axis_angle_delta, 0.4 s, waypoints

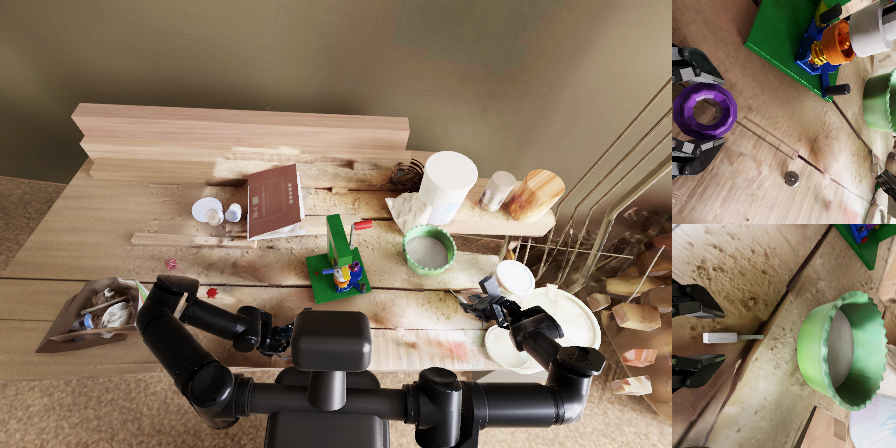R 403 -493 38, 52 38 -76, 59 -81 -1, 39. L 277 49 32, 41 -57 -71, -81 -58 0, 56. Camera -110 -7 1276, 56 0 -83, 4 -100 2

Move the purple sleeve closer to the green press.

right position: 0.6 0.3 -0.9; rotation: -0.90 0.40 -0.18 0.3; gripper: 3.9
left position: -0.2 0.0 -0.5; rotation: 0.01 0.29 -0.96 0.3; gripper: 4.2
